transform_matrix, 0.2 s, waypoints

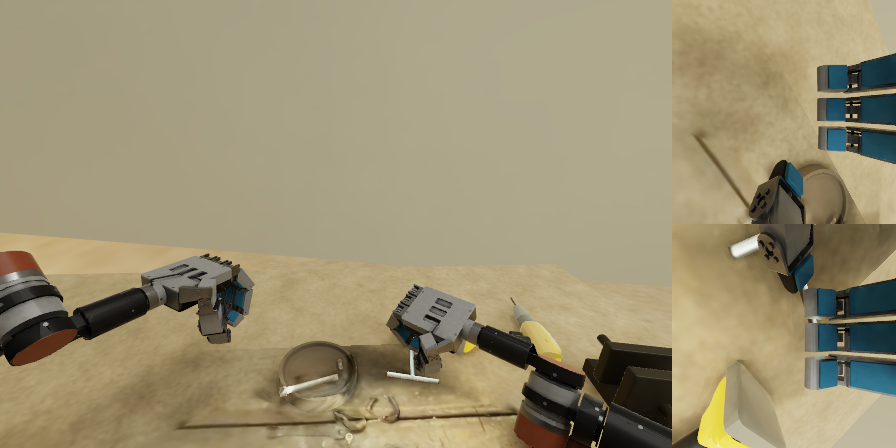R 695 -181 16, 24 -17 -95, -95 -23 -20, 3, tips -98 -76 128, -81 -84 114, -57 -100 110, -32 -115 105. L 635 214 129, 0 1 -100, 100 4 0, 30, tips -101 67 135, -96 110 132, -68 123 129, -40 134 121. Base. Camera 113 0 547, 94 0 -35, 0 -100 0
right matrix: 0.190 -0.952 0.242 0.695 -0.957 -0.234 -0.172 -0.181 0.220 -0.199 -0.955 0.016; gripper: 0.003; thumb: -0.098 -0.076 0.128; index: -0.081 -0.084 0.114; middle: -0.057 -0.100 0.110; ring: -0.032 -0.115 0.105
left matrix: -0.038 0.999 0.001 0.635 0.999 0.038 0.007 0.214 0.007 0.001 -1.000 0.129; gripper: 0.030; thumb: -0.101 0.067 0.135; index: -0.096 0.110 0.132; middle: -0.068 0.123 0.129; ring: -0.040 0.134 0.121
base: 0.000 0.000 0.000

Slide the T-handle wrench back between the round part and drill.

right matrix: 0.190 -0.952 0.239 0.694 -0.957 -0.233 -0.171 -0.181 0.218 -0.196 -0.956 0.019; gripper: 0.005; thumb: -0.098 -0.075 0.129; index: -0.081 -0.083 0.113; middle: -0.056 -0.099 0.109; ring: -0.031 -0.114 0.104
left matrix: -0.038 0.999 0.000 0.635 0.999 0.038 0.006 0.214 0.006 0.000 -1.000 0.129; gripper: 0.032; thumb: -0.100 0.067 0.134; index: -0.095 0.109 0.132; ring: -0.039 0.134 0.121
